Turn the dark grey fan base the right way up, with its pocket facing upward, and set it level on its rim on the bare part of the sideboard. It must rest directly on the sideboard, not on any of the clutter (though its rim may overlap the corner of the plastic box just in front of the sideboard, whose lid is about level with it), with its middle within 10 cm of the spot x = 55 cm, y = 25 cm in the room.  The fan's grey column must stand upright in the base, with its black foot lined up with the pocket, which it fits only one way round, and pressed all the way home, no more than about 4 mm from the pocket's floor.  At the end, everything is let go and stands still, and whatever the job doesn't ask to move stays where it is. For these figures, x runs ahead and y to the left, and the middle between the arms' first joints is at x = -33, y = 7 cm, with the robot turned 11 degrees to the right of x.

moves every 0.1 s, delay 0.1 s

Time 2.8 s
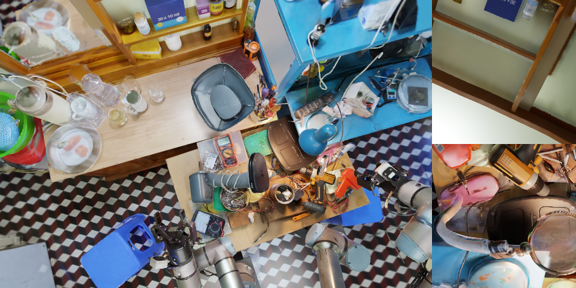C580 R642722260484588545405499468087 L462690227476467591407535489088

L490488505525499506500
L490488505525499507500
L491489505525499507500
L491489504525499507500
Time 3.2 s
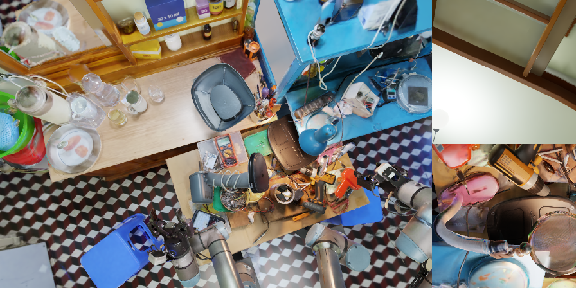C580 R642722260484588545405499468087 L460687229478447582405532495088

L492490504525499508500
L492490504525499508500
L493491504524499509500
L493492504524499509500
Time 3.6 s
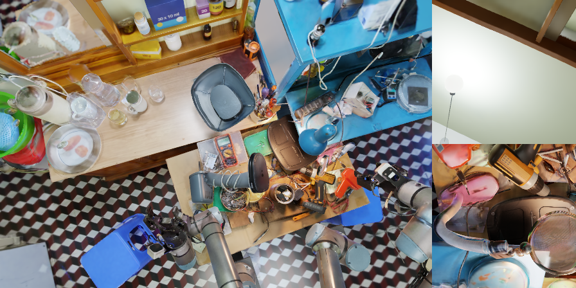C580 R642722260484588545405499468087 L457684230481430569403526500088

L494492503524499509500
L494493503524499509500
L494493502524499510500
L495494502524499510500
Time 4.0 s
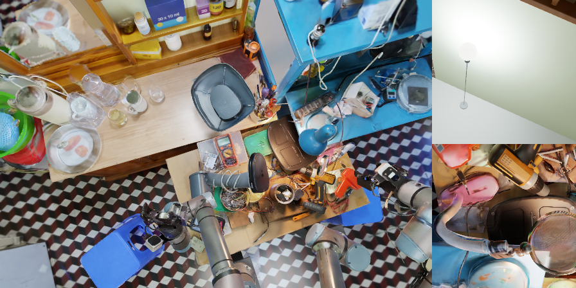C580 R642722260484588545405499468087 L456682231486416553402518504088

L495494502523499511500
L495495501523498511500
L496495501523498512500
L496496501523498512500
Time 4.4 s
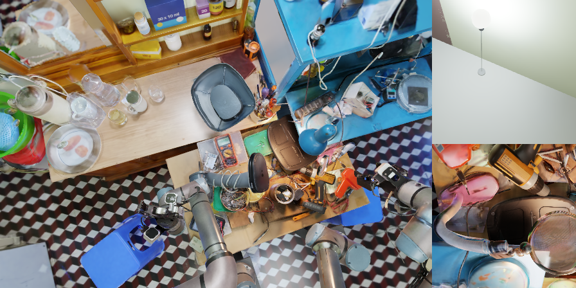C580 R642722260484588545405499468087 L455680231494407535401509506088

L497496501523498512500
L497497501523498512500
L498497500523498513500
L498498500522498513500
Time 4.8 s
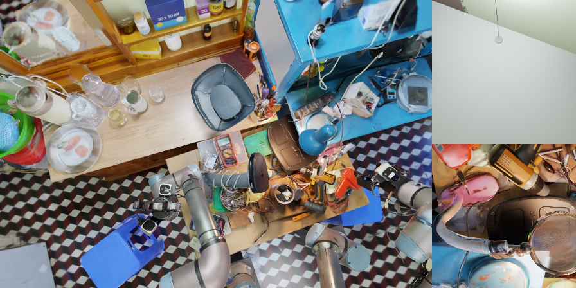C580 R642722260484588545405499468087 L454679232503401517400498505088

L499499500517498510500
L499500500511499507500
L499501500506499504500
L500501500503500502500
